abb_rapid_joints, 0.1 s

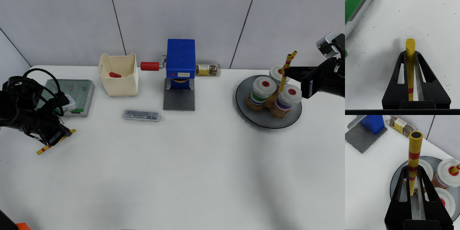R joints -8 105 -93 27 39 -29, 441 -283 233, 68 54 -50, 63 -77 2, 10. L joints 8 109 -72 40 -17 55, 341 336 39, 22 -25 -94, -73 -68 1, 10. Camera 56 0 656, 50 2 -86, 3 -100 0
T_ROB_R: MoveAbsJ [-8.1,105.2,-93.0,27.5,39.1,-28.8], vmax, fine, tool0;
T_ROB_R: g_MoveTo 10.1;
T_ROB_L: MoveAbsJ [8.0,109.4,-72.0,40.2,-16.7,54.7], vmax, fine, tool0;
T_ROB_L: g_MoveTo 9.9;

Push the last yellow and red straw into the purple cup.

T_ROB_R: MoveAbsJ [-8.7,105.3,-84.7,12.4,41.8,-24.3], vmax, fine, tool0;
T_ROB_R: g_MoveTo 0.0;
T_ROB_L: MoveAbsJ [8.0,108.6,-72.4,40.5,-16.6,54.7], vmax, fine, tool0;
T_ROB_L: g_MoveTo 0.0;
